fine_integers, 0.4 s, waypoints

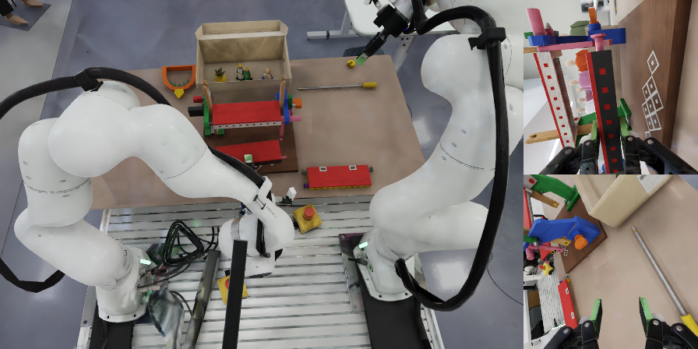R 570 -391 168, -26 60 -76, 76 -35 -54, 53. L 257 -4 91, 99 5 -10, -10 -1 -100, 26. Camera -193 -21 939, 43 -2 -90, -7 -100 -1
57000,-39104,16847,-21305,-11652,-823,5292,25683,-351,9109,-13058,12398,-11289,2584

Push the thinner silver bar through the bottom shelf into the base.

58756,-48319,9216,-18995,-14957,-5384,4752,25673,-374,9102,-13064,12402,-11299,5
